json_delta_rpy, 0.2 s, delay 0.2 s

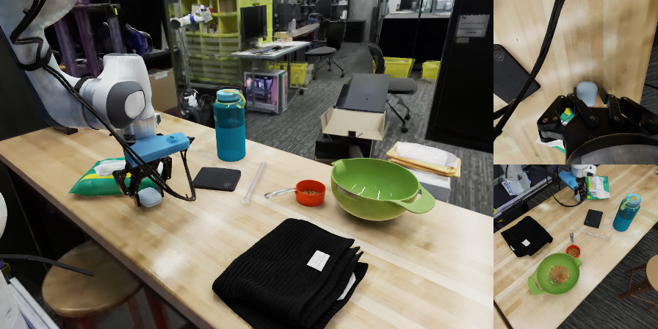R 407 178 17, 0 1 -100, -97 23 0, 59. Camera -8 -452 473, 70 54 -46, 60 -80 -3

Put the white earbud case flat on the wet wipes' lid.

{"arm": {"position": {"x": 0.0, "y": 0.6, "z": -0.3}}}
